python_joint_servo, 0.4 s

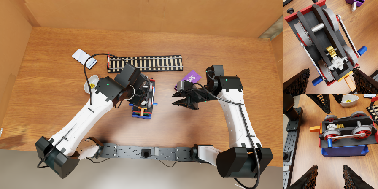R joints 1 82 69 -79 -53 -81, 232 -114 227, -3 80 -60, 99 -8 -15, 31. L joints -33 81 75 -62 11 -4, 249 52 211, 20 -36 -91, -54 -82 21, 55. Camera 28 31 901, 31 1 -95, 5 -100 1
right.servo_j([0.026, 1.426, 1.212, -1.372, -0.930, -1.418])
right.gripper.move(0.031)
left.servo_j([-0.570, 1.415, 1.303, -1.077, 0.197, -0.070])
left.gripper.move(0.055)

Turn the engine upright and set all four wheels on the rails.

right.servo_j([0.024, 1.427, 1.205, -1.371, -0.929, -1.419])
left.servo_j([-0.718, 1.619, 1.564, -1.271, -0.056, -0.545])
left.gripper.move(0.057)
